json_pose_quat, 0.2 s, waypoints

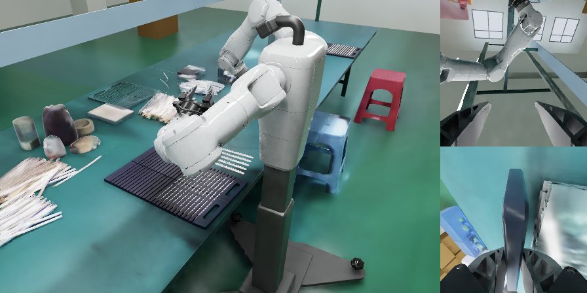R 280 -484 91, -57 -29 -76, 81 -37 -46, 15. L 270 67 333, 16 -93 35, 99 14 -8, 54. Camera -352 1010 803, 43 -73 -53, -86 -51 0
{"right": {"position": [0.280, -0.484, 0.091], "rotation": [0.058, -0.755, -0.560, 0.338], "gripper": 0.015}, "left": {"position": [0.270, 0.067, 0.333], "rotation": [0.604, 0.351, 0.451, -0.555], "gripper": 0.054}}

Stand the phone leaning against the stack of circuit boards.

{"right": {"position": [0.283, -0.483, 0.087], "rotation": [0.058, -0.755, -0.559, 0.337], "gripper": 0.000}, "left": {"rotation": [0.604, 0.351, 0.452, -0.555], "gripper": 0.055}}
